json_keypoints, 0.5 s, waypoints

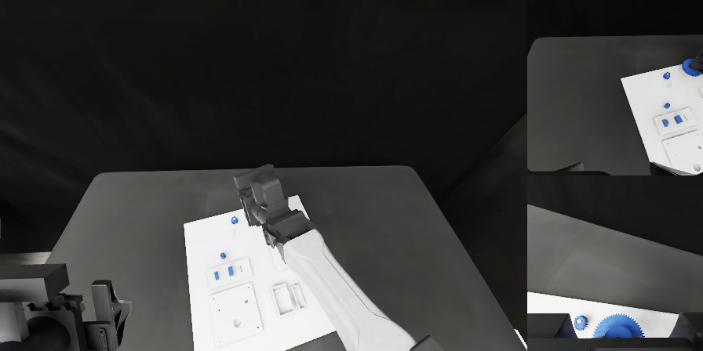R 595 -7 82, 73 30 -61, 38 -93 0, 30. L 341 243 228, 76 -2 -65, -3 -100 0, 74. Camera 269 -7 642, 63 -4 -77, -6 -100 1
{"right": {"points": [506.8, -42.5, 155.3, 585.6, 16.2, 82.0, 604.2, -29.9, 82.0]}, "left": {"points": [249.7, 245.9, 305.8, 339.1, 196.5, 227.3, 342.1, 290.2, 227.7]}}

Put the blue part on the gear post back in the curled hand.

{"right": {"points": [536.2, -82.7, 148.2, 625.1, -47.7, 74.9, 630.3, -67.0, 74.7]}, "left": {"points": [249.1, 246.4, 305.3, 338.9, 196.7, 227.4, 342.2, 290.3, 227.8]}}
